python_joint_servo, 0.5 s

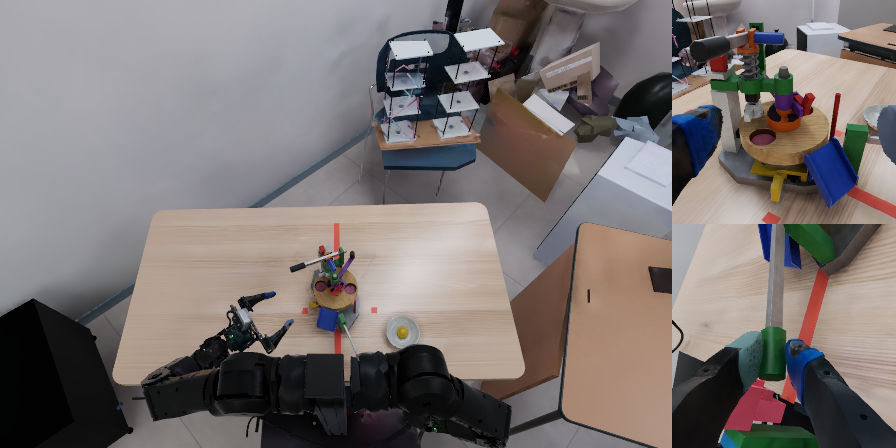R joints -22 46 -57 83 59 18 39, 116 -71 89, 69 64 -33, 27 -65 -71, 15. L joints -3 -62 54 78 -27 -22 -62, 235 139 204, 54 -84 6, -84 -54 -1, 83. Camera -131 -18 1224, 52 1 -86, -2 -100 -2
right.servo_j([-0.393, 0.796, -1.002, 1.455, 1.033, 0.312, 0.677])
right.gripper.move(0.015)
left.servo_j([-0.050, -1.079, 0.950, 1.363, -0.467, -0.381, -1.088])
left.gripper.move(0.083)

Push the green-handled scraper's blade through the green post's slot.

right.servo_j([-0.399, 0.830, -1.001, 1.493, 1.048, 0.305, 0.675])
right.gripper.move(0.000)
left.gripper.move(0.084)
